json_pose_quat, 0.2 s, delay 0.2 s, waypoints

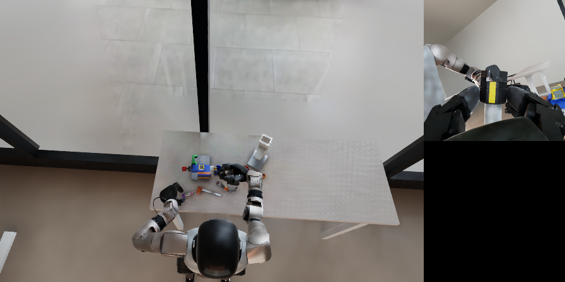R 322 -13 170, -40 85 33, 78 51 -37, 33, tips -12 62 129, -13 103 126, -47 42 59. L 262 177 30, 19 -48 -86, 95 32 2, 29, tips 7 65 124, 8 101 131, 45 42 56. Camera -99 14 1254, 48 3 -88, 6 -100 1
{"right": {"position": [0.322, -0.013, 0.170], "rotation": [0.762, -0.402, -0.417, -0.289], "gripper": 0.033, "thumb": [-0.012, 0.062, 0.129], "index": [-0.013, 0.103, 0.126], "middle": [-0.047, 0.042, 0.059]}, "left": {"position": [0.262, 0.177, 0.030], "rotation": [0.224, 0.563, 0.782, -0.145], "gripper": 0.029, "thumb": [0.007, 0.065, 0.124], "index": [0.008, 0.101, 0.131], "middle": [0.045, 0.042, 0.056]}}

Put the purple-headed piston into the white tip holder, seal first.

{"right": {"rotation": [0.762, -0.402, -0.417, -0.290], "gripper": 0.018}, "left": {"position": [0.262, 0.178, 0.030], "rotation": [0.224, 0.563, 0.782, -0.144], "gripper": 0.035, "thumb": [0.007, 0.066, 0.124]}}
